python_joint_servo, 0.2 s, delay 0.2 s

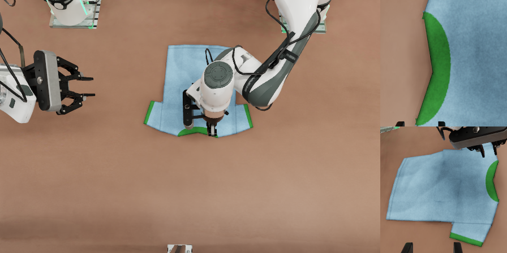R joints 5 19 8 -84 35 87 -81, 548 -245 383, -36 56 -75, 93 10 -36, 39. L joints -30 37 -9 -91 9 128 43, 552 93 104, 2 0 -100, -100 -4 -2, 33. Camera 873 28 1040, -32 -1 -95, -2 100 0
right.servo_j([0.079, 0.333, 0.148, -1.459, 0.611, 1.518, -1.405])
right.gripper.move(0.039)
left.servo_j([-0.528, 0.648, -0.157, -1.587, 0.155, 2.236, 0.758])
left.gripper.move(0.033)

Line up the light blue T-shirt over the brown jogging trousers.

right.servo_j([0.068, 0.347, 0.149, -1.430, 0.634, 1.503, -1.403])
right.gripper.move(0.038)
left.servo_j([-0.528, 0.677, -0.160, -1.548, 0.128, 2.222, 0.780])
left.gripper.move(0.032)
